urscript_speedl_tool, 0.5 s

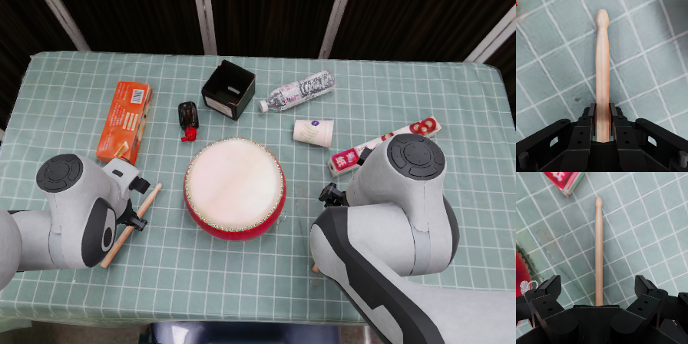R 196 717 170, 0 100 1, 87 0 -49, 85. L -296 828 187, 0 100 0, 87 0 -49, 15. Camera 859, 1 94 35, 100 -1 0

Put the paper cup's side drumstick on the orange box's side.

speedl(in_tool([0.000, 0.000, 0.000, 0.00, 0.00, 0.00]), a=5) # right
rq_move(0) # right
speedl(in_tool([0.000, -0.001, 0.001, 0.00, 0.00, 0.00]), a=5) # left
rq_move(255) # left
